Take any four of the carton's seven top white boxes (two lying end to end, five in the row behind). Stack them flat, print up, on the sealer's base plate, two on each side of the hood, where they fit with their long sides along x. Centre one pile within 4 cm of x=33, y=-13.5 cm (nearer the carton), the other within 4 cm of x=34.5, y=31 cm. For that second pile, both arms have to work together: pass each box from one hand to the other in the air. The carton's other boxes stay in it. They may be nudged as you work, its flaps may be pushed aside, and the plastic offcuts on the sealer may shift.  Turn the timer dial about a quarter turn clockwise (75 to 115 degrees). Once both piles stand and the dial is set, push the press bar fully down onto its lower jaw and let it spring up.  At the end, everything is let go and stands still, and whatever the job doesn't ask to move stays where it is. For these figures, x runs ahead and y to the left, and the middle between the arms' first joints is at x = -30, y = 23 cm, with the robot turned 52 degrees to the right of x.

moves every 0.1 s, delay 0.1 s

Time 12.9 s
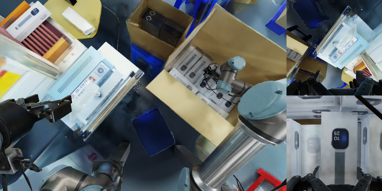C583 R616752310498600501427498568088 L436596257503589545400501505087

R501501502
R501501502
hold
hold
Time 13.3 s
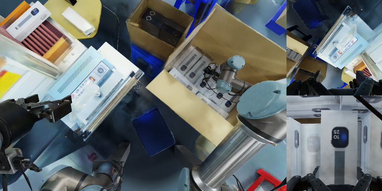C583 R616753310499600501427499568088 L436596257503589545400501505087

hold
hold
hold
R499500500499500499474
R499500500499500499474
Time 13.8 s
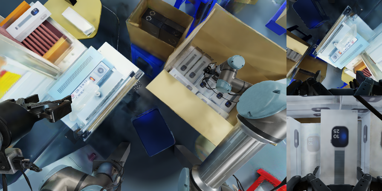C583 R616753311499600500427499568088 L436596257503589545400501505087

R500500500499500499474
hold
R500500500500500500485
R500500500500500500485
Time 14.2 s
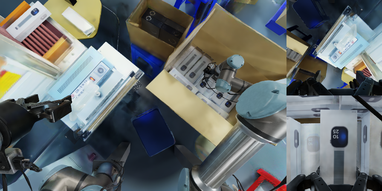C583 R616753311500600500427501568077 L436596257503589545400501505087

R500489500500500500485
R499478499
R498459498
R498441498
R494428498
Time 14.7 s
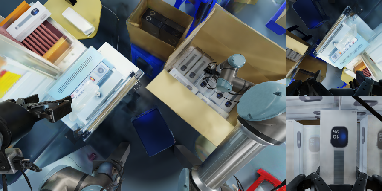C583 R616749310500600499427501568077 L436596257503589545400501505087

R491420498501499500490
R484414499501497500490
R478410500501495500490
R480430500501495500490
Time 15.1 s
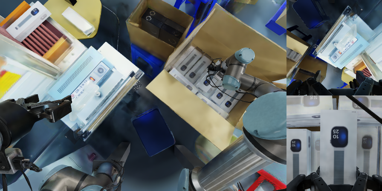C583 R613728310500600499426501568077 L436596257503589545400501505087

R476428500501494500490
R474426501500493500490
R468420500500492500490
R464414500500491500490
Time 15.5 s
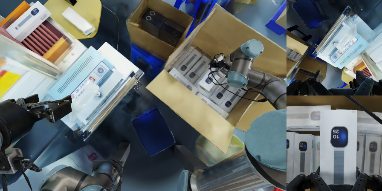C583 R608713310500600499423501564077 L436596257503589545400501505087

R472432500501493500490
R466434497501493500490
R461435495501493500490
R451433490501492500490
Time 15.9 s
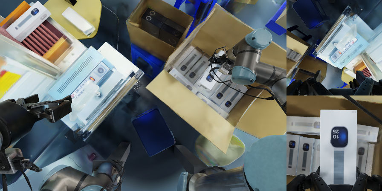C583 R600696310500600499419501559077 L436596257503589545400501505087

R442431487501492500490
R453446489501494500490
R449447487500494500490
R446447485500493500490
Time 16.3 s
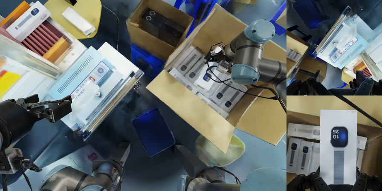C583 R587680307500600500416501554077 L436596257503589545400501505087

R439442483500492500490
R433438481501492500490
R448451484501494500490
R446450484501494500490
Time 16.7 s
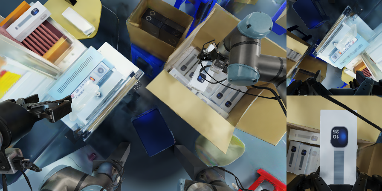C583 R572667303500600499412501548077 L436596257503589545400501505087

R444448483501493501490
R438443482500492501490
R433438480500492501490
R447451484500494500490
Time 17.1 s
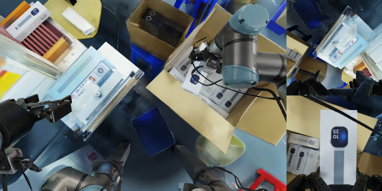C583 R561656300500600499410500544077 L436596257503589545400501505087

R446450484501494500490
R444448483501493500490
R456458487501494500490
R468469490501496500490
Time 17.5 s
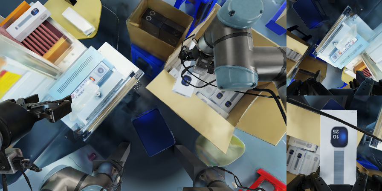C583 R546643295500600499408500538077 L436596257503589545400501505087

R481481494
R490489497
R495494498
R498496499
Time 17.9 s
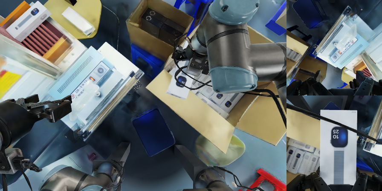C583 R541639294500600500407500536077 L436596257503589545400501505087

R499497500
hold
hold
hold
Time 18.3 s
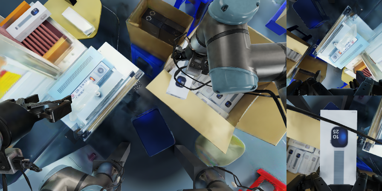C583 R541638294500600500407500536077 L436596257503589545400501505087

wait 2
L506502504
L523506516500503500500
L549513531499506500500
L582523546499509500500
L616534555499512500500
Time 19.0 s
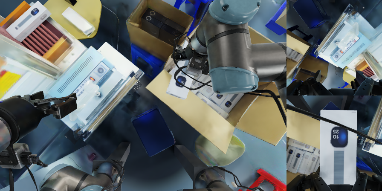C583 R541638294500600500407500536077 L441597261504590544400501507087

L600529544499510500500
L624537541500512500500
L594529526500509500500
L618537521500511500500
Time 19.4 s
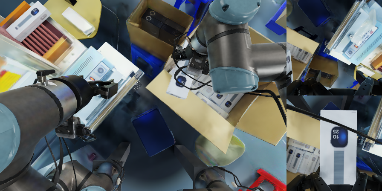C583 R541638294500600500407500536077 L467604272508590543401501516087

L639545512500513501500
L616538506500511501500
L628544496500512501500
L627545486500512500500
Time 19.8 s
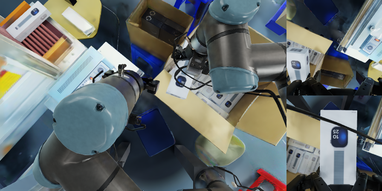C583 R541638294500600500407500536077 L496614276511590542403500525087

L599535486500509500500
L592534481501509500500
L571526483501506500500
L549518487501504500500
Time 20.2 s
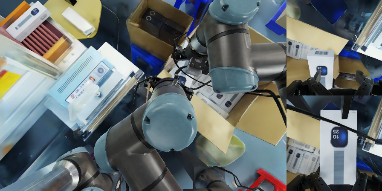C583 R541638294500600500407500536077 L521623273514590541406500533087

L531512491
L516507495
L508504497
L504502499
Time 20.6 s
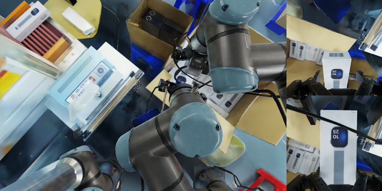C583 R541638294500600500407500536077 L531626270516590541407500536087

L502501499
hold
hold
hold
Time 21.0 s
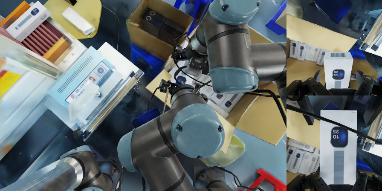C583 R541638294500600500407500536077 L532626270516590541407500536087

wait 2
L500504503
L500507504500501500500
L501509506
L502510506
L501508505
L501508505
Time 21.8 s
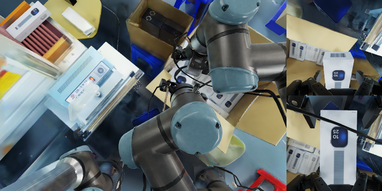C583 R541638294500600500407500536077 L532628271516590541407500536087

L501508504
L501508504
L502508504
L501508504
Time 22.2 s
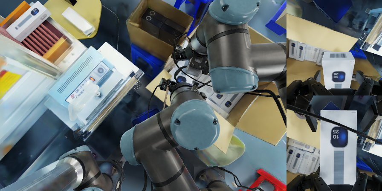C583 R541638294500600500407500536077 L532630272516590541407500537087

L501507504
L501506503
L501506503
L501504502
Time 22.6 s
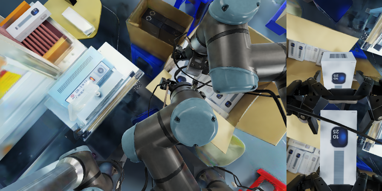C583 R541638294500600500407500536077 L532632273516590541407500537087

L501504502
L501504502
L501504502
L500504502
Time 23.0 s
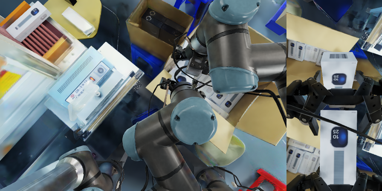C583 R541638294500600500407500536077 L533633274516590541407500537087

L500504502
L500504502
L500504502
L501504502
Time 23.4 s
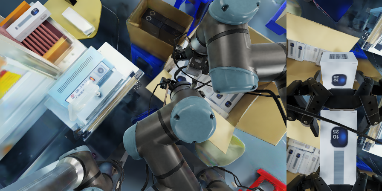C583 R541638294500600500407500536077 L533634274516590541407500537087

L501504502
L501503501
L500503501
hold
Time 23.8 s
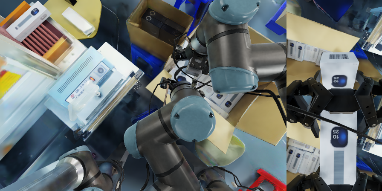C583 R541638294500600500407500536077 L533635274516590541407500537087

hold
hold
L500501501500500500474
L500501501500500500474
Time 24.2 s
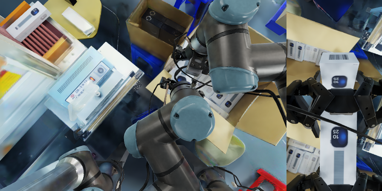C583 R541638294500600500407500536077 L533635275516590541407500537087

L500501500500500500474
L500500500
L500500500500500500485
L500500500500500500485
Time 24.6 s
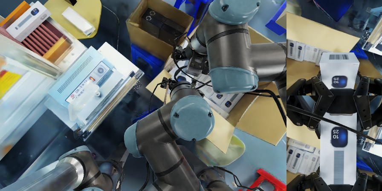C583 R541638294500600500407500536077 L533635275516590541407500537077

L500500500500500500485
hold
R500500500500500500514
R500499500500500500511
R500499500500500500511
R500499500500500500511
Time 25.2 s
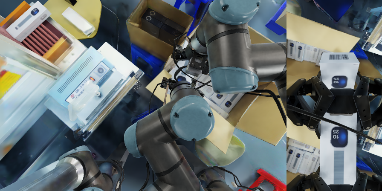C583 R541638294500600500407500536078 L533635275516590541407500537077

R502481500500500500510
R503462500
R517449498500502500500
R530442497500505500500
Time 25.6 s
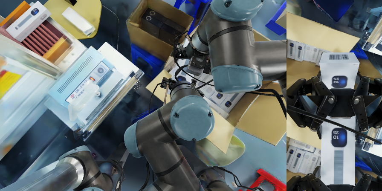C583 R541635294500600500407500536088 L533635275516590541407500537077

R547441495500507500500
R559442494500509500500
R568443493500511500500
R573444493500511500500
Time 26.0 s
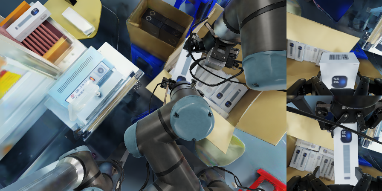C583 R551621293500600500409500541088 L533635275516590541407500537077

R557457494500509500500
R539471496500506500500
R522483497500504500500
R511492499
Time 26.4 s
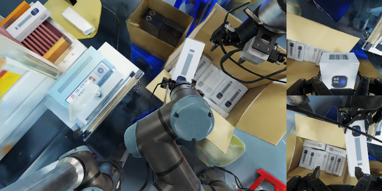C583 R565610291500600500412500548088 L533635275516590541407500537077

R506496499
R503498500
hold
hold
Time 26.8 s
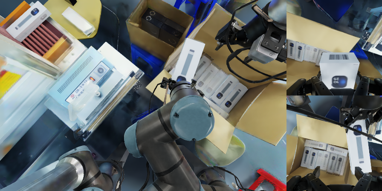C583 R567608291500600500413500549088 L533635275516590541407500537077

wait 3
L492500503500499500490
L470502509500494500490
L436504517500487500490
L395508522499479500490
L353513522499470500490
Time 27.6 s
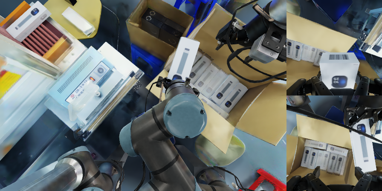C583 R567608291500600500413500549088 L526636277514590542405500533077

L375512516499475500490
L350516506500469500490
L388513500500477500490
L360518489500470500490
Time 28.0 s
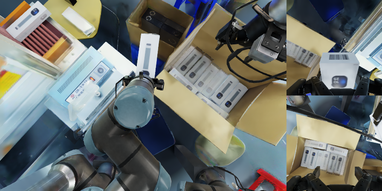C583 R567608291500600500413500549088 L494638282505590544401500510077

L393515488500477500490
L362522473500470500490
L394518476500477500490
L368525458500469500490
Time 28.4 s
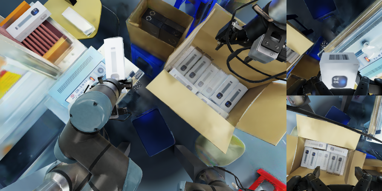C583 R567608291500600500413500549088 L465642279495590544401500488077

L400520464500476500490
L378527445500469500490
L408521455500476500490
L392528436500470500490
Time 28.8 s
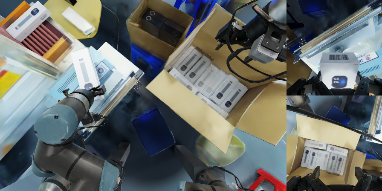C583 R567608291500600500413500549088 L437647270485590541406500466077

L387534420500467500490
L410528432500473500490
L412532422500471500490
L422531421500472500490
